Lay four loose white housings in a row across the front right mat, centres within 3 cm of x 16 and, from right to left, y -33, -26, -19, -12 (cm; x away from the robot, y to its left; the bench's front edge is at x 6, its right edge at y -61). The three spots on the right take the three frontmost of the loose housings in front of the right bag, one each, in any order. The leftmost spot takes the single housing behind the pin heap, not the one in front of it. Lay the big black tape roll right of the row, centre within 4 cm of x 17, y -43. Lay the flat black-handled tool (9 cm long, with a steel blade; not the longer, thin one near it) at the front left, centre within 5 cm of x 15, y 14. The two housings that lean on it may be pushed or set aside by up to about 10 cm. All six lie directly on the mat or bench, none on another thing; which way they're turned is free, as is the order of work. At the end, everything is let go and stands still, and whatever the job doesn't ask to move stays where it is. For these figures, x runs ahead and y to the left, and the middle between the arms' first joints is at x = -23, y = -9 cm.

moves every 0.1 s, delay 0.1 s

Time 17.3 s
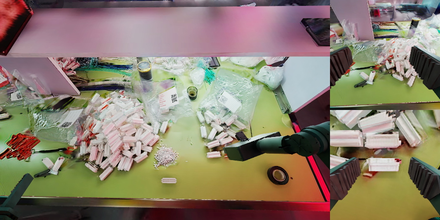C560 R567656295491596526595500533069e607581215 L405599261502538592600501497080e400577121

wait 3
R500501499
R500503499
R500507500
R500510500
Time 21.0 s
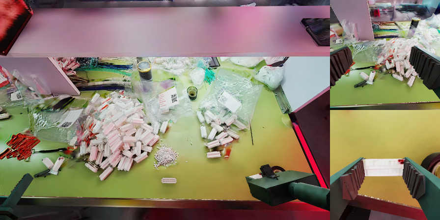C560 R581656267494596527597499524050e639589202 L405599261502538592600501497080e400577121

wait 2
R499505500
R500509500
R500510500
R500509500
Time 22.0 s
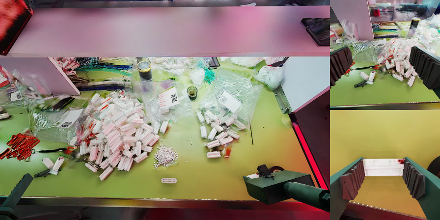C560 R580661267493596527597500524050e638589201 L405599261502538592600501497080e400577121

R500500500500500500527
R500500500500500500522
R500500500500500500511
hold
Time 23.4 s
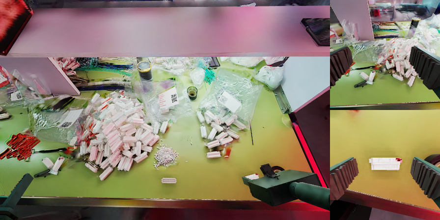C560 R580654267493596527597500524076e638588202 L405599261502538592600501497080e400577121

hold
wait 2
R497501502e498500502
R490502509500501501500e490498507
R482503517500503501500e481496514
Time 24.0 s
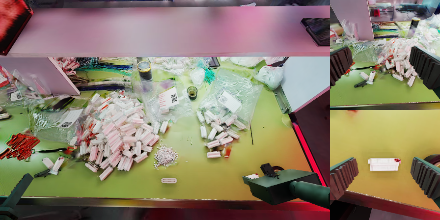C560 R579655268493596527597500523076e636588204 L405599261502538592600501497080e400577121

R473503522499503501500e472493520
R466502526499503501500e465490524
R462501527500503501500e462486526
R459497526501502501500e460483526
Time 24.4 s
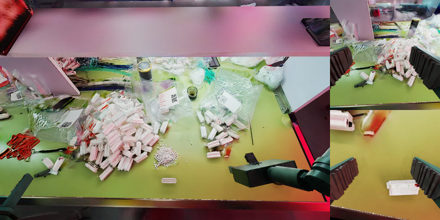C560 R565657279493596526598502518076e623584213 L405599261502538592600501497080e400577121

R461495523500502500500e461480524
R464494520e463479522
R469492516501500499500e469481517
R476493511e477484513
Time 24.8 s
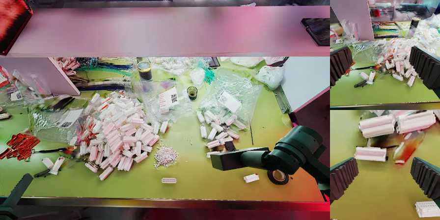C560 R551655287495596526599501516076e610577222 L405599261502538592600501497080e400577121

R486495506e487490507
R495497503e495497502
hold
hold
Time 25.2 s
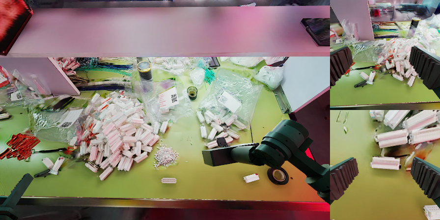C560 R547653289495596527599501517076e604573224 L405599261502538592600501497080e400577121

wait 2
R500505501501505500500
R500510503501509500500
R499506503500505500500
R499506501
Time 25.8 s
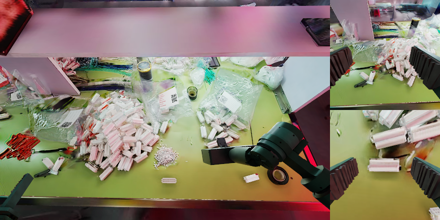C560 R548656289497596528600500509076e603573224 L405599261502538592600501497080e400577121

R500508500
R500509500
R500508500
R500507500
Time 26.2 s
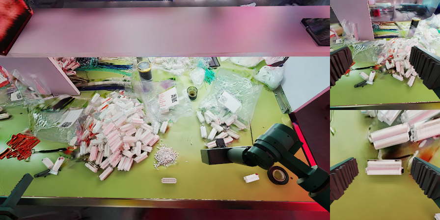C560 R547659290497596528600501509076e601572224 L405599261502538592600501497080e400577121

R500506500
R500504500
R500503500
R500502500500500500460
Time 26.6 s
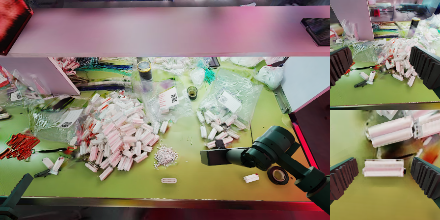C560 R547662290497596528600501509076e601572224 L405599261502538592600501497080e400577121

R499500500500500500460
R500500500500500500460
R500500500500500500460
R500500500500500500460
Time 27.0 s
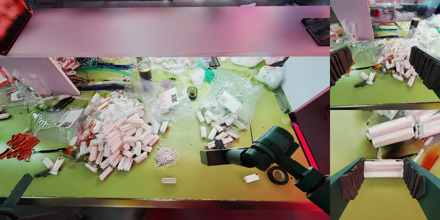C560 R547662290497596528600501509050e600572224 L405599261502538592600501497080e400577121

R500500500500500500460
R500500500500500500460
R500494500
R500488500
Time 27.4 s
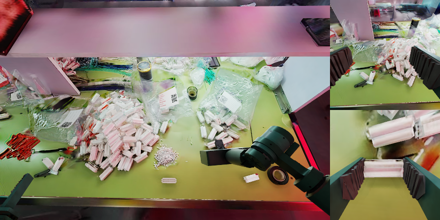C560 R547661290497596528600501509050e601572224 L405599261502538592600501497080e400577121

R500486500
R501489500
R500495500
hold
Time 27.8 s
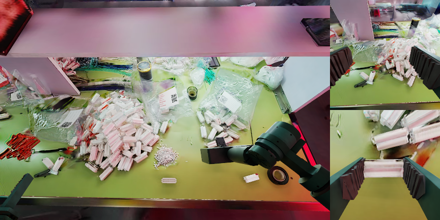C560 R547656290497596528600501509050e602572224 L405599261502538592600501497080e400577121

hold
hold
R498500496500503500490e497501497
R494501488500508500490e489505488
R490502478500515501490e481509478
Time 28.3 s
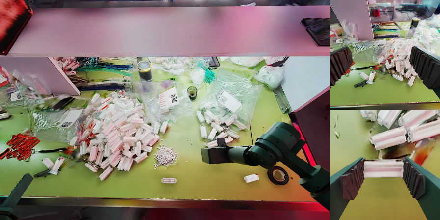C560 R546656288499596528600500503050e599574221 L405599261502538592600501497080e400577121

R489501470499522501490e475510469
R492500466499525501490e471508465
R498499465500528500490e472507463
R504500467499527499490e475503466
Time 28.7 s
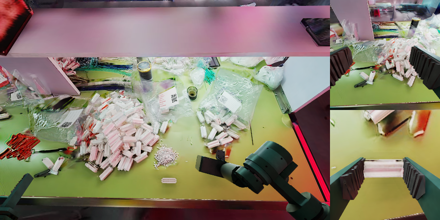C560 R544656277507596527595502470050e591577210 L405599261502538592600501497080e400577121

R505500473499521499490e479501472
R504499483500513499490e488500483
R502499493500505499490e496500494
hold
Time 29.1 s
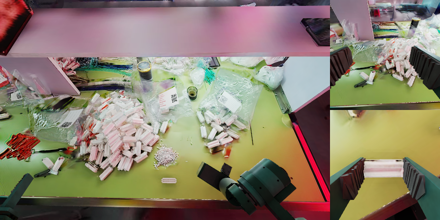C560 R545656267515596524584500446049e583578200 L405599261502538592600501497080e400577121

hold
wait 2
R500505500
R500510500
R500510500e509501511
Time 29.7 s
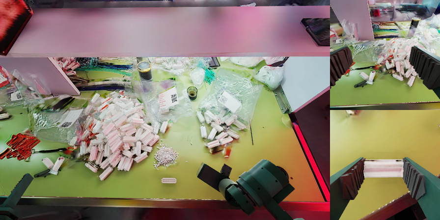C560 R545658267515596523584500446049e584578201 L405599261502538592600501497080e400577121

R500509501e511501513
R501506502
R500504501
R499503500
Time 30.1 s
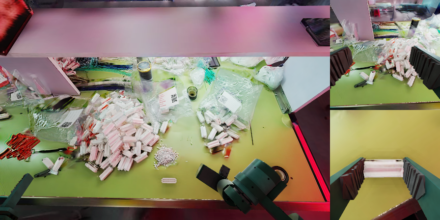C560 R545661267515596523584500446049e586577204 L405599261502538592600501497080e400577121

R499501500500500500523e507500507
R500500500500500500523e507501507
R500500500500500501519
R500500500500500500507
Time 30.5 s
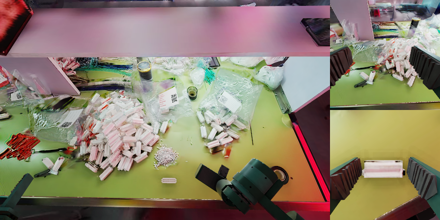C560 R545661267514596523584501446068e587577205 L405599261502538592600501497080e400577121

hold
hold
hold
R500494500
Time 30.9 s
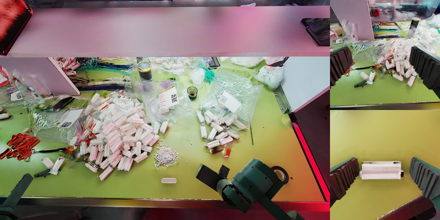C560 R545662267515596523584500446072e587577205 L405599261502538592600501497080e400577121

R500488500
R500488500
R500489500500500500460e509501508
R501488500500500500460e510500510
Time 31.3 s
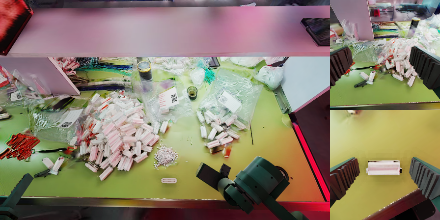C560 R545657267515596523584500445067e587577206 L405599261502538592600501497080e400577121

R501493500500500500466
R500498500500500500477
R500500500500500500488
R500500500500500500495
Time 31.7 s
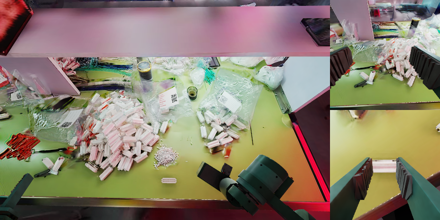C560 R545654267514596523584501446030e590578208 L405599261502538592600501497080e400577121

hold
hold
hold
R500499504500501501500e499499501
R500497512500505503500e496497503
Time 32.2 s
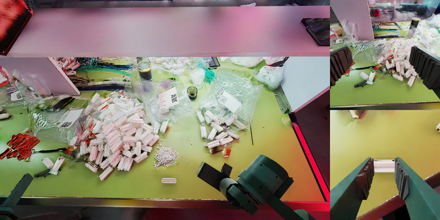C560 R545654267514596523584501445029e589577208 L405599261502538592600501497080e400577121

R500495523501510505500e492493506
R500493531501514507500e489489509
R501492535501516508500e486487511
R502492536501518509500e485485511
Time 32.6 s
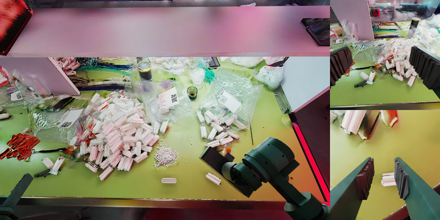C560 R546652278510597522573508432028e586574211 L405599261502538592600501497080e400577121

R502493533500519511500e485484512
R501495529499518511500e486483512
R500498524498517510500e486482512
R498499518498515509500e488484510
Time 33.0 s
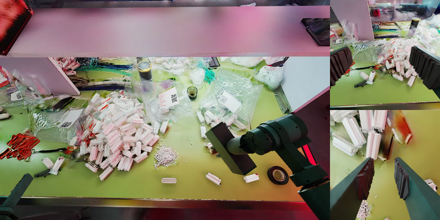C560 R547650292501598520550517415028e580568215 L405599261502538592600501497080e400577121

R498499513499512508500e491488507
R497500508499509506500e493491505
R498500503499505503500e496494504
R499499502e499497502
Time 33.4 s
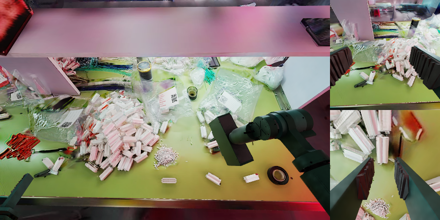C560 R546650297494598518533519407028e576562219 L405599261502538592600501497080e400577121

hold
hold
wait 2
R500504501e501498504
R500512504e503494511
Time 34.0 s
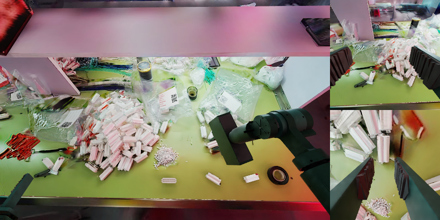C560 R546650297493598518533519407028e576562220 L405599261502538592600501497080e400577121

R499516506e505490516
R498513504e504491514
R499504502e502495507
hold
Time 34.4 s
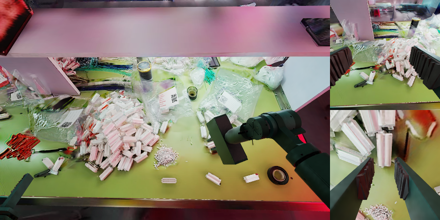C560 R545655298493598518532519407028e577559224 L405599261502538592600501497080e400577121

hold
hold
hold
R499502498501501503500
R497503496502501505500
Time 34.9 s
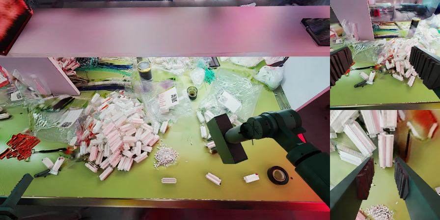C560 R545655299493598519532521408028e578559224 L405599261502538592600501497080e400577121

R498508498501500503500
R498513500e513504508
R500511502e515502511
R501505504
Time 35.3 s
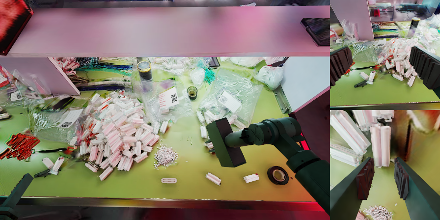C560 R544660298489597520531522408028e580562222 L405599261502538592600501497080e400577121

R500503502
R500501501501500500472
R500500500500500500472
R500500500500500500480
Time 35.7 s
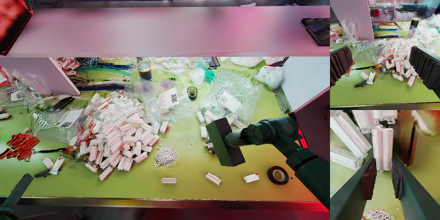C560 R544660299489597521531523408021e581562224 L405599261502538592600501497080e400577121

R501500501500500500480
R500501499500500500480
R500494499
R501488497
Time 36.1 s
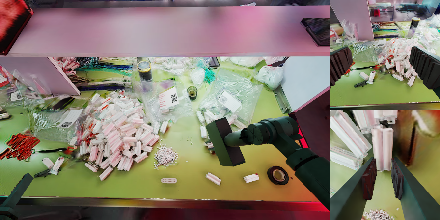C560 R545659299489597521531523408021e581563223 L405599261502538592600501497080e400577121

R501486498e505510492
R501487497e508510495
R501487497
R501488497
